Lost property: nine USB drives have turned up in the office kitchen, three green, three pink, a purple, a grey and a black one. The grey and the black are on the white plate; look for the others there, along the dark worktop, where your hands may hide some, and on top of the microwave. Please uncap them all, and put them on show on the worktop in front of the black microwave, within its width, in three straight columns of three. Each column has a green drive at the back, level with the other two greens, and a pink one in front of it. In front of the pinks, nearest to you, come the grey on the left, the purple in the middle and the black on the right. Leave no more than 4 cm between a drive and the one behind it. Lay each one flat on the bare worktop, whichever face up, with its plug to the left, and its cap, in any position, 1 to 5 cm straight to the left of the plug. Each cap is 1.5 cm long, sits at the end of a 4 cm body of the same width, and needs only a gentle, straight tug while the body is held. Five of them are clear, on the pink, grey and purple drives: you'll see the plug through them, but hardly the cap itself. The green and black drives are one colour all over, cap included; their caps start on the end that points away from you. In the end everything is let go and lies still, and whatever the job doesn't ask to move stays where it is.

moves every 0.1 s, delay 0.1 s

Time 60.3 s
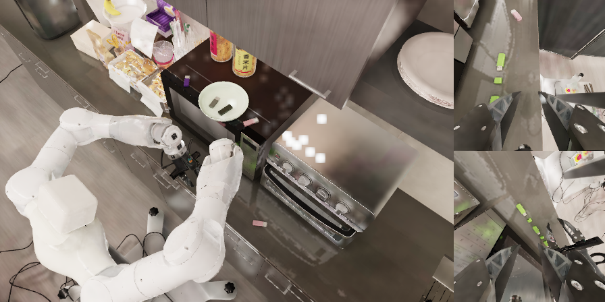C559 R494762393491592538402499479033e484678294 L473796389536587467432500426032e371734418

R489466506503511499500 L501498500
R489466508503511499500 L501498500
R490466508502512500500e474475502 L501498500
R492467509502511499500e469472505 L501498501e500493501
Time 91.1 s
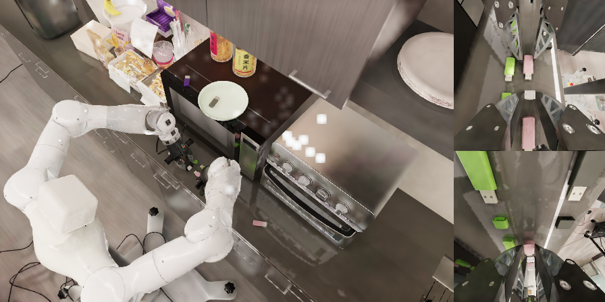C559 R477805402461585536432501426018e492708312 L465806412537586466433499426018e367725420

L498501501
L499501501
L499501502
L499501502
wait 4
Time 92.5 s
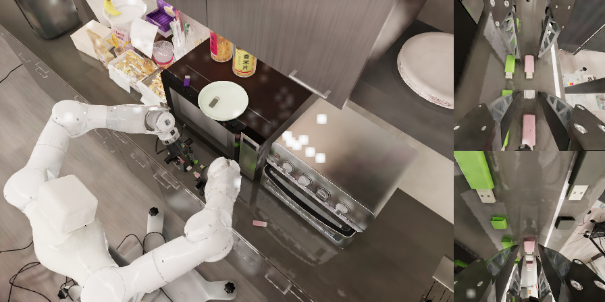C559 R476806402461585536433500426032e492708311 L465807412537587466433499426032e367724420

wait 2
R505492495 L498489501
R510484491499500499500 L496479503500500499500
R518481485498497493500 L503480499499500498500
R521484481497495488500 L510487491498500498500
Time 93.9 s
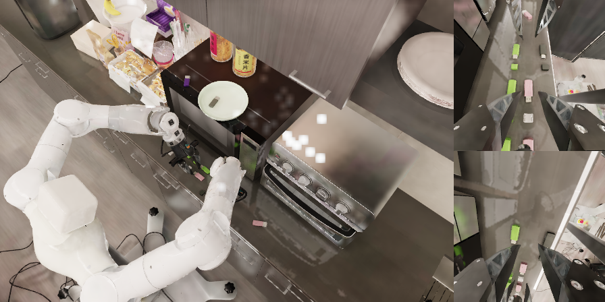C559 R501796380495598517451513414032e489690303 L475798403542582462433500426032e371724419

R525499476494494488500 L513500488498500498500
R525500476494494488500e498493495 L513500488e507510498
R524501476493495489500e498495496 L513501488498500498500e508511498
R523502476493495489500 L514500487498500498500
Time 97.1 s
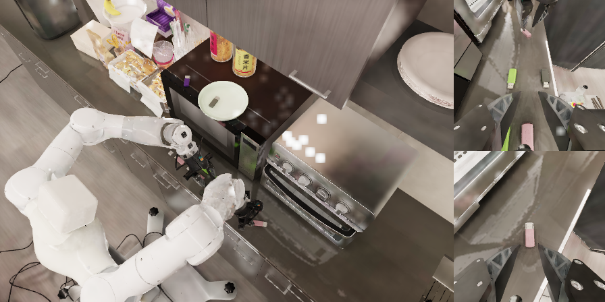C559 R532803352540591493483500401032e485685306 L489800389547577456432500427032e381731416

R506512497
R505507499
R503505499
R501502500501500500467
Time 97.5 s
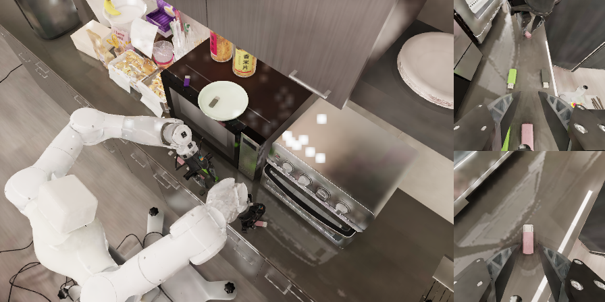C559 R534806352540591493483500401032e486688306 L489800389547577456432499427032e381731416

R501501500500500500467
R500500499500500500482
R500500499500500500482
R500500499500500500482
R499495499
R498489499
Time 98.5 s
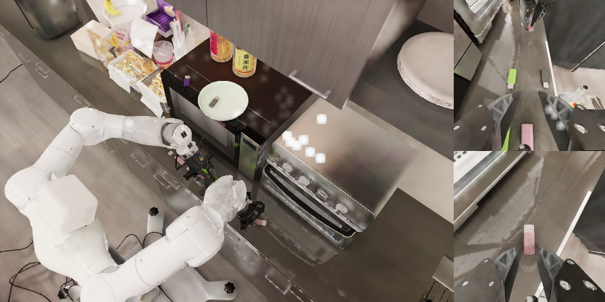C559 R532799352541591493483500401019e485684304 L489800389547577456432499426032e381731416

hold
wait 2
R493494506503501506490
R486489511505501511490
R486481517507501511490
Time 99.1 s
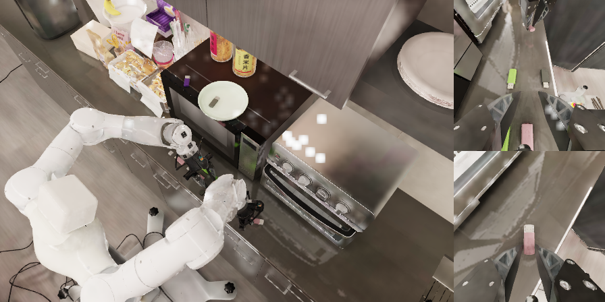C559 R529798353532594496483502402019e485683302 L489800389547577456432499426032e381731416

R483480519507501511490
R482479520507501511490
R482479520507501512490
R483479520507501512490
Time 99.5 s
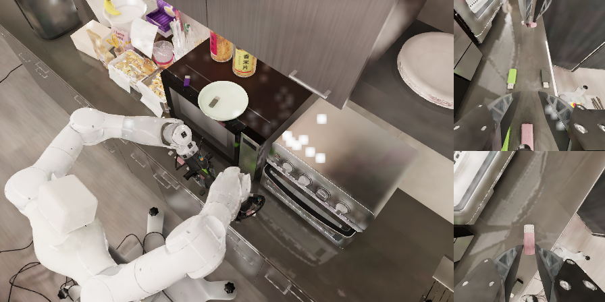C559 R520790361515599505481508402019e486681297 L489800389547577456432499426032e381731416

R483480520507501511490
R491487512506524508490
R499495504504546506490
R500499500503551506490
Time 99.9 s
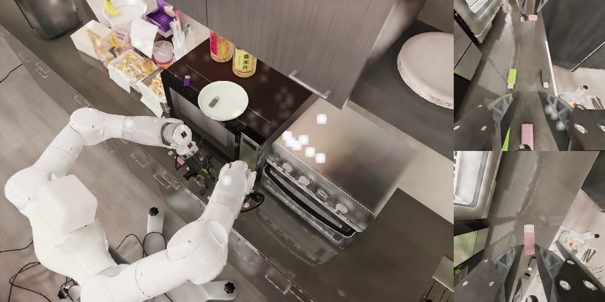C559 R516785365506599510447512416019e487682294 L489800389547577456432499426032e381731416

R499500502503552506490
R500500502503551506490
R500500502503551505490
R500499501503552505490
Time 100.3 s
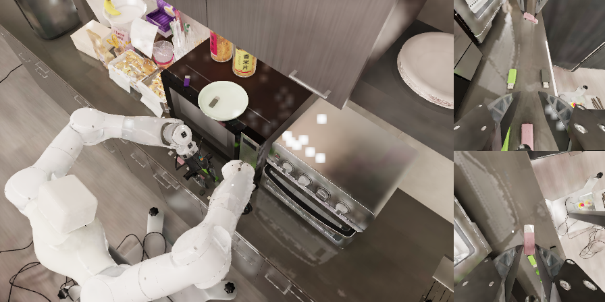C559 R517785365506599510402508481019e490685292 L489800389547577456432499426032e381731416

R498499501504551506490
R498500500503553507490e487482513
R499500497502561508490e474468526
R505499494501571507490e469465530
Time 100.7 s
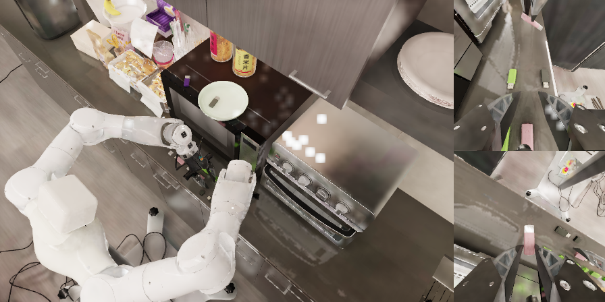C559 R514786368503599513406498534019e490686292 L489800389547577456432499426032e381731416

R509498491500580507490e470470527
R509498489500588508490e474476523
R508498487499593510490e480482517
R505499484498596512490e486488511
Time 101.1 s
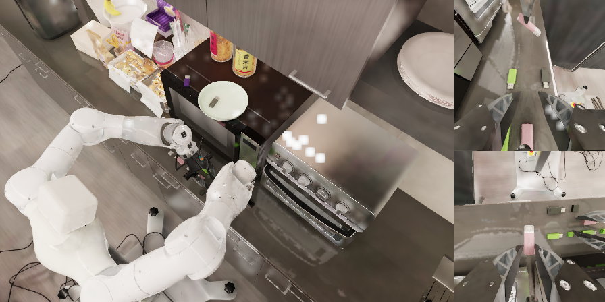C559 R516785370506598517446489584019e485680297 L489800389547577456432499426032e381731416

R501500482498596514490e493493505
R497500482499593515490e498498500
R493500485500586515490
R485506496501552516490
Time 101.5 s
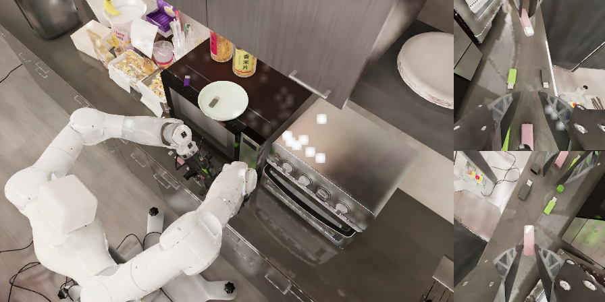C559 R518785367507599512551486585019e484680299 L489800389547577456432499426032e381731416

R480512508503518515490
R482518515505503513490
R480519518506501512490
R480520518505501512490
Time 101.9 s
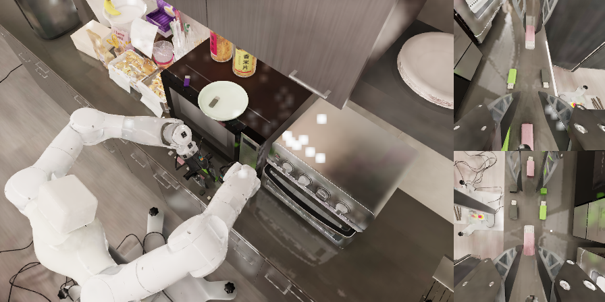C559 R509792372489598518566493575019e488685299 L489800389547577456432499426032e381731416

R481519518505501512490
R489512511503501507490e510518500
R492510508503500506490e509516498
R490510510504500507490
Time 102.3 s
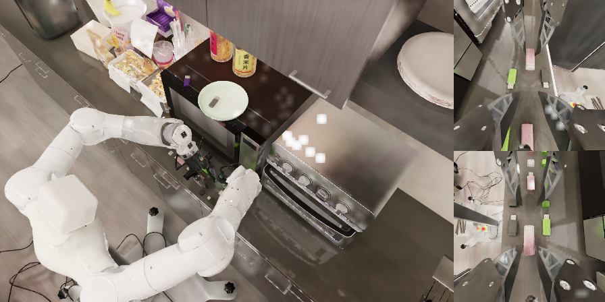C559 R503797377477594524567497575019e491693301 L489800389547577456432499426032e381731416

R491512507502501506490
R493509507502501505490
R496505505502500503490
R497505503
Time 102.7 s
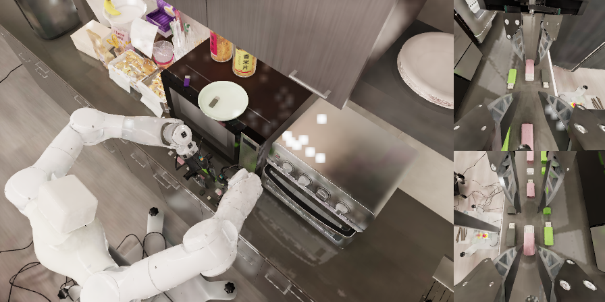C559 R500802380471592527567500574019e493697301 L489800389547577456432499426032e381731416

R498505503
R498506504
R498506504
R497506504
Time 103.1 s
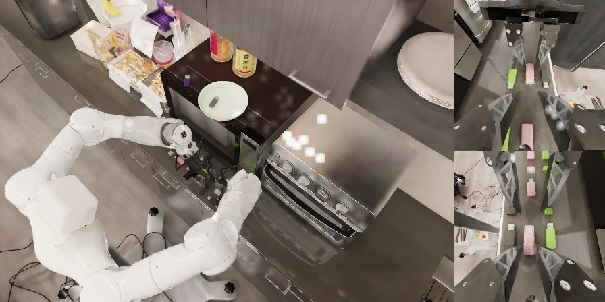C559 R499804380471592527567500574019e493699302 L489800389547577456432499426032e381731416

R497505504501500501490
R499502503
hold
hold
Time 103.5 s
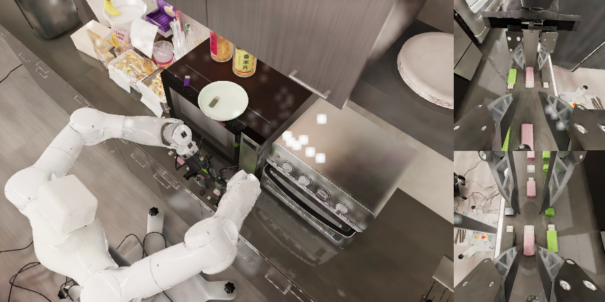C559 R498805381470591527567500574019e493700303 L489800389547577456432499426032e382732416

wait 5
R499500500 L506507494500499499500
R498500501 L512514489
R498500502 L509514488
R498500502 L507509494
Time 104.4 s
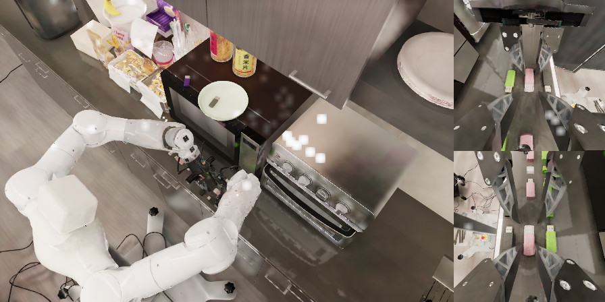C559 R498805382470591528567500574019e493700303 L492804386548576456433500426032e383733415

R499501501 L504507497
L503506497
L501504499501501500467
L500502500501501500467
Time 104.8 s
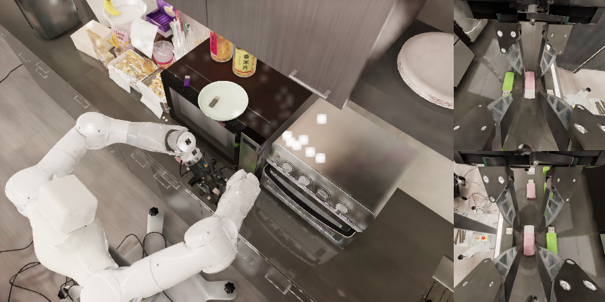C559 R498805382469591528567500574019e493700304 L494806385548576457433500426018e385735414

L500501499500500500482
L500501499500500500482
L500501499500500500482
L494501504
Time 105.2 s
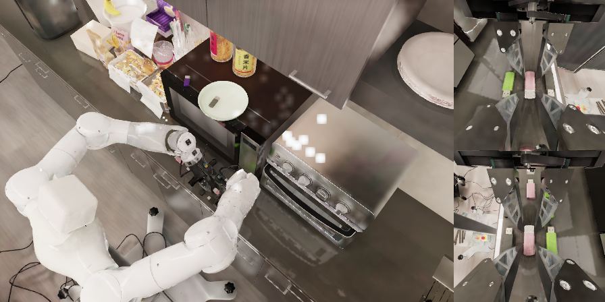C559 R498805382470591528567500574019e493700304 L494806385548576457433501426018e385735414

L490501508
L491501507
L493501505
R501501499 L493501505
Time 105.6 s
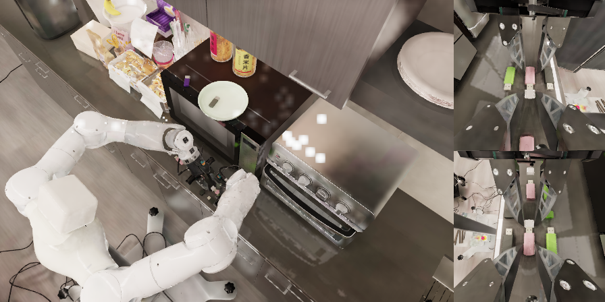C559 R497805382470591528567500574019e493700304 L491806388548576457433500426018e382735415

R501502499 L494501506
R500502499 L494501505
R500502499 L494501505
R500502499 L494502505
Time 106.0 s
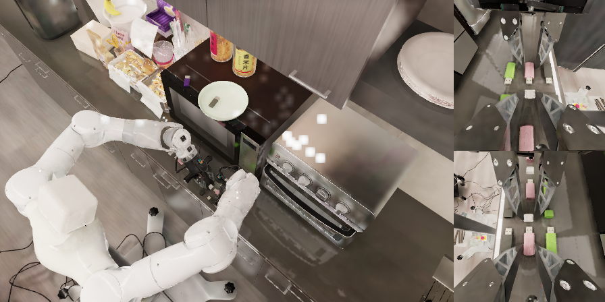C559 R498805382470591528567500574019e493700304 L488806390548576457433500426018e380734416

R500502499 L496501503
L498501501
hold
hold
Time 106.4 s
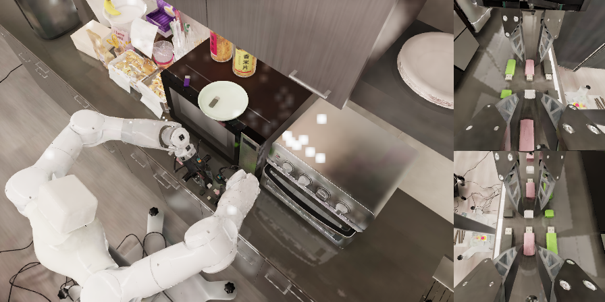C559 R498806382470591528567500574019e493700304 L487806391548576457433500426018e379734416

hold
R500501500500500500515 L499500500500501500515
R500500500500500500515 L499500500500501500515
R500500500500500500512 L500500501501500500512
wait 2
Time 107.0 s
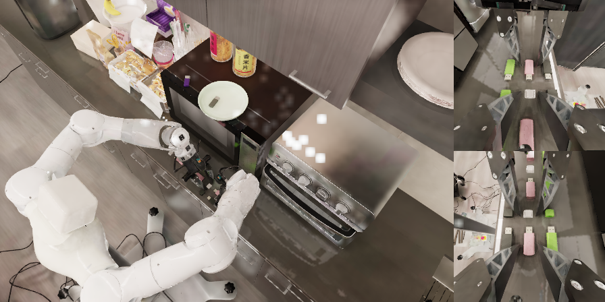C559 R498806382470591528567500574032e493700303 L487806391548576457432501426032e379734416

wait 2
R502489498499502500500 L494493506
R504479496499504499500 L487485511
R501468501500507499500 L485485512501500501500
R496465505500510499500 L486490509
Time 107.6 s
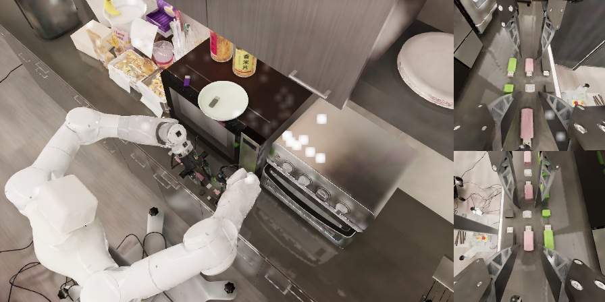C559 R499799381473592528572500569032e492696301 L483802395548577458433501426032e375731418

R494467507501510498500 L488493506500500501500
R491468509501509498500 L488496507501500502500
R489467510500509499500e497487488 L488496506
R488464512501509499500e497488488 L487496507
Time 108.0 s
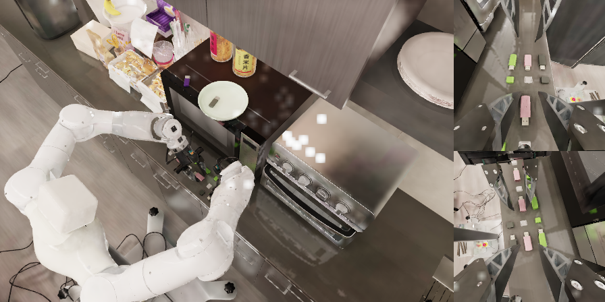C559 R497786384480593531582498558032e490688297 L478800397546578458433500426032e371729419

R491476509502506500500 L491498505
R491476509501506500500 L493498504501500501500
R490471509501509499500 L490497505
R487463514502509498500 L487496507
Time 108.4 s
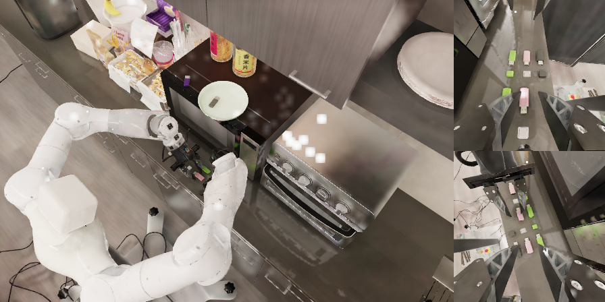C559 R494775388485593535588496547032e489684294 L474799400545579459433500426032e368728420

R490477508501505500500 L491498505
R491477508501505500500 L492499504501500501500
R491471509501509499500 L490498505
R488463514503509498500e492489497 L487498507
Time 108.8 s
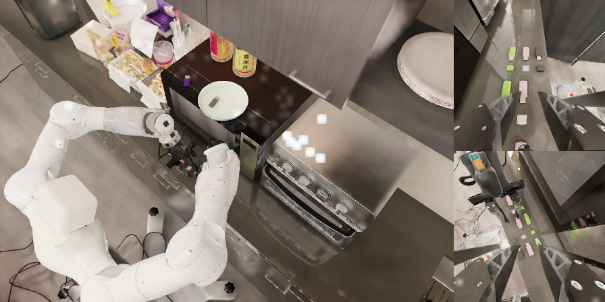C559 R491765392490592537593495536032e486680293 L470798402545580460433500426032e364727420

R491477508502505499500e494492499 L491499504
R491478508501505500500 L492499504501501501500
R491472510501509500500 L490498505
R490464515503509499500 L487498507501500501500e489503500
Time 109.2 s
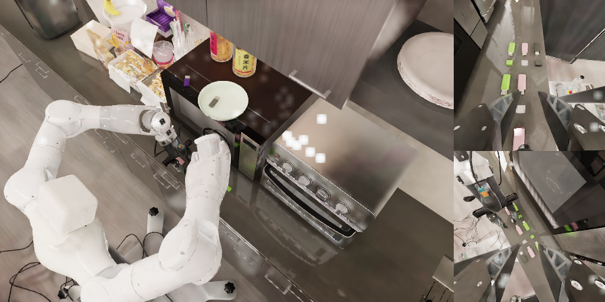C559 R487754395495592539597494525032e482675293 L466797405544581461433501426032e361726420

R493476510502505499500 L491500504e492504500
R494477511502506500500e479482507 L493498503
R494472514502509500500e473478510 L490498505500500501500
R496465517503510498500 L488499508
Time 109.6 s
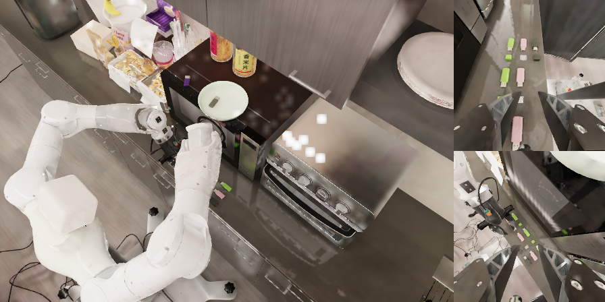C559 R484743401500591542599494514032e476670295 L461797407543582461433500426032e357726420

R498478510502506499500 L492500504
R497479512502506499500 L491501504501500501500
R495474517502509500500e471485514 L489500505
R494467521504509500500e465483516 L487500508
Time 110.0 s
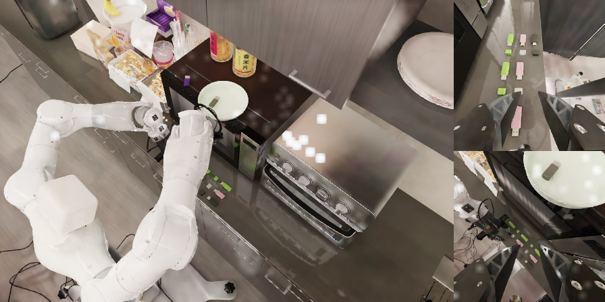C559 R482734406505589545600493502032e469665299 L457797410542583463433500426032e354725420

R500478512503506499500 L492500505
R503481514502508499500 L491500505501500501500
R501479521503511500500 L487501506
R499478522504509499500e474496519 L487501507501500501500
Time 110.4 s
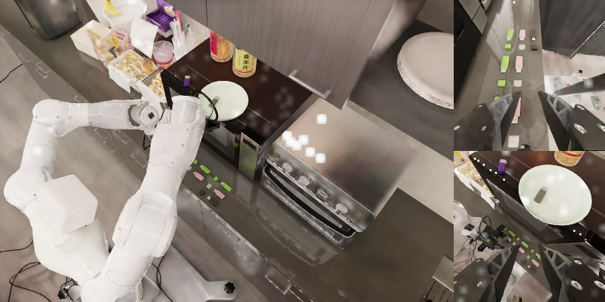C559 R482725414511587548599493489032e458662305 L453797413541584463433500426032e351725420

R504484523504511500500e474499521 L485502508
R508486529506514500500 L483501510501501501500
R510495529506513500500 L481503511501500502500
R509502524505511500500 L485502508
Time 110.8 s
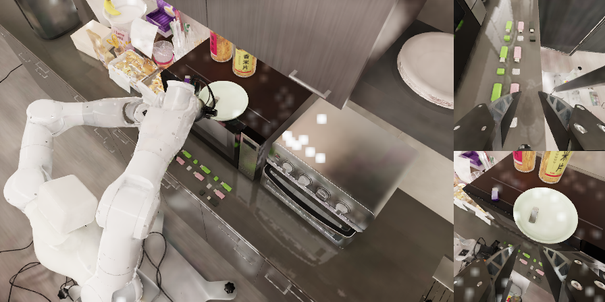C559 R484719425520583552596495471032e451663314 L446798417539585465433500426032e346724420

R509505518504509501500 L488502506501500501500
R505502510502504500500e510508506 L493501503
R504503508502504500500e515507503 L495500502
R500504511503504502500 L494501503
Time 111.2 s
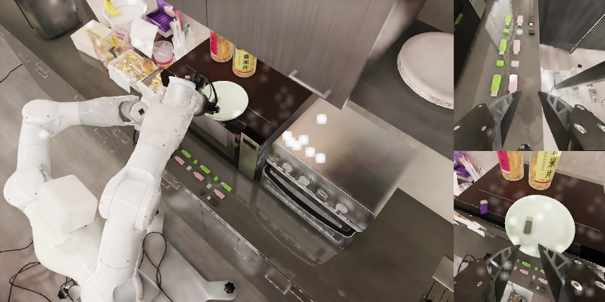C559 R488720430526581553592496461032e451667319 L443799419539586466433500426032e343724419

R499505510502503502500 L494501504
R501503508502503501500 L495501503501500501500
R499503507502503502500 L495501503
R499504507502502502500 L496500502e497505499
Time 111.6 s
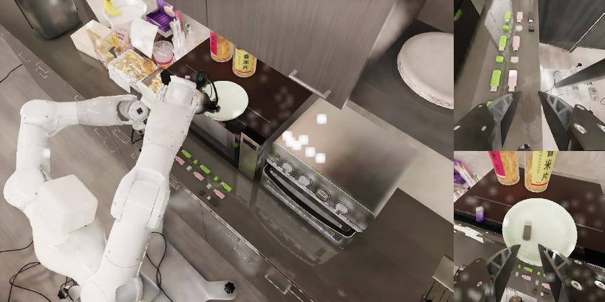C559 R489722433528580553590498456032e456670320 L440799420538586466433500426032e342724419

R499503508502502502500 L495501502e497505499
R500502506502502501500 L497499502
R498501504
R498501501e507504500
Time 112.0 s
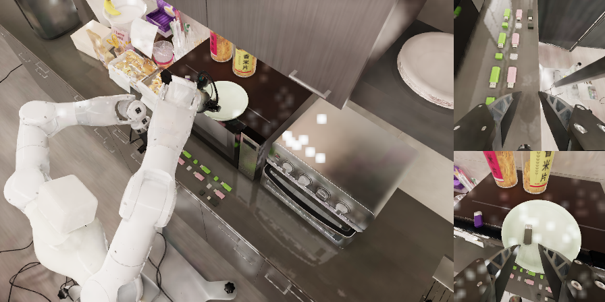C559 R490723436529578555589500454032e459672321 L439799421538586466433500425032e341725419

R498501500e507504500
R497501500
R498501500
hold
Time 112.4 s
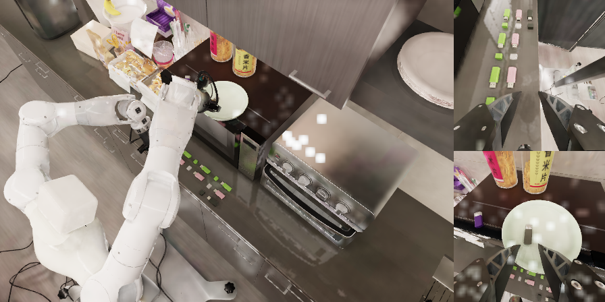C559 R489723436528579555589500454032e460673322 L439799421538586466433500426032e341725419

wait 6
R502505505499502500495
R504510510499504500495
R504514513500505500500
R504512513501505500500e508521515
R502510511e509519511
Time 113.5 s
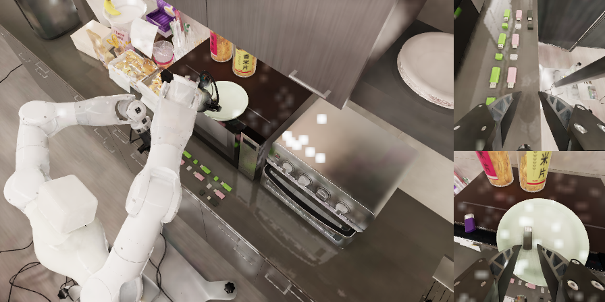C559 R492728440533579552586499448028e461678326 L439799421538586466433500426032e341725419

R501509508
R503506505
R502504504
R500502502500500500472e507509503
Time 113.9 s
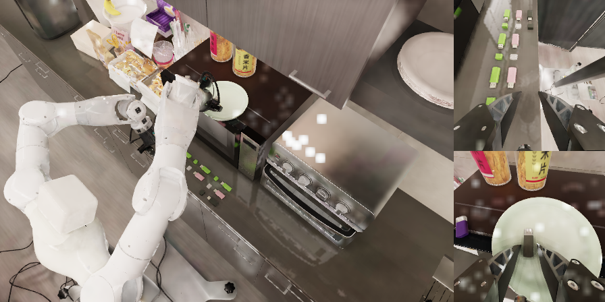C559 R493730442532578553585500448028e463683329 L439799421538586466433500426032e341725419

R499502501499500500472e507508501
R498502501500499502483
R498502500500499501483
R498502500499500500483
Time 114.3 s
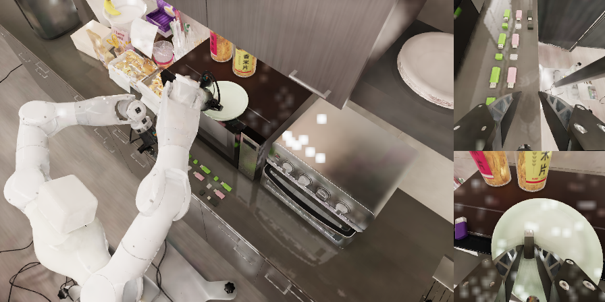C559 R493730442532579553585500448018e464684329 L439799421538586466433500426032e341725419

R498495499
R497488498
R496478494
R494470491e508496491
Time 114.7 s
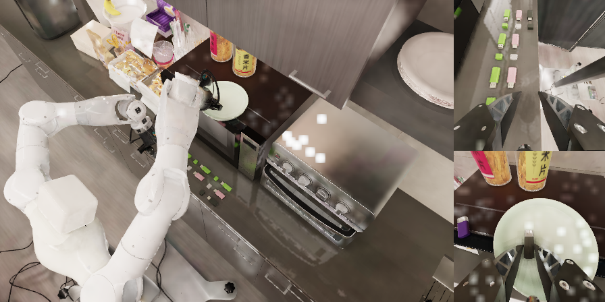C559 R492727441532579552585499448018e464684329 L439799421538586466433500426032e341725419

R496480494e510500493
R495495500
R498502500
hold
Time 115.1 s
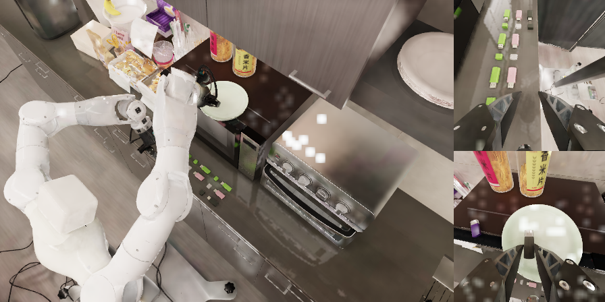C559 R491722440532579552585499448018e466683327 L439799421538586466433500426032e341725419

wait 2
R493496493499495501490
R485492486497490501490 L500500501500501501500
R479488482496489500490
R475489480496489500490e512494484
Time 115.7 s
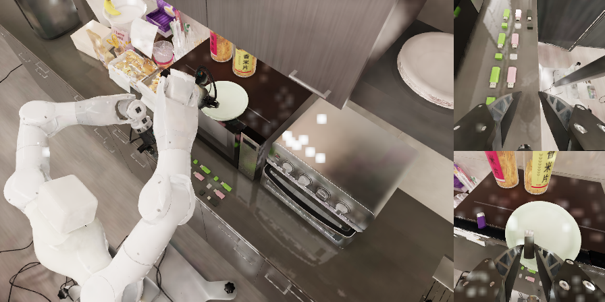C559 R486720435526581552590498457018e469681322 L439799421537586466432500426032e341725419

R473495479497488501490e516497482
R473502479497488502490
R474512481496488501490
R475516483497488501490
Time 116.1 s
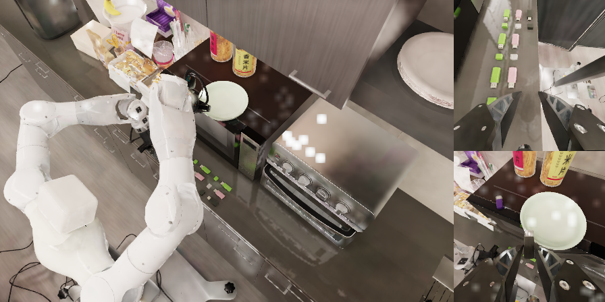C559 R476720426517584551596498473018e474679316 L439799421537587466432500426032e342725419

R478523486497488501490
R481528488497487501490
R483531490498487501490
R488532490498489500490
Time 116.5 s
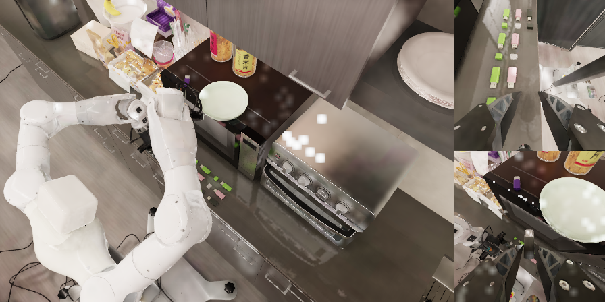C559 R469730421507586551600497491018e479682311 L439799421537587466432500426032e342725419

R486533492498488502490
R484533492498487502490e509509496
R488533492498488501490
R489534493498489501490
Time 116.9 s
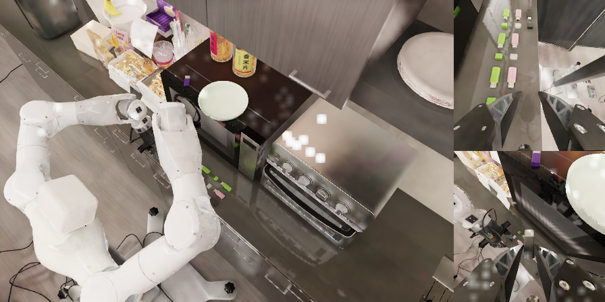C559 R464743419497587550600498509018e484687309 L439799421537587466432500426032e342725419

R489534494499489502490
R488533494499488502490e507511498
R489534495500488503490e503506499
R492534495500488501490
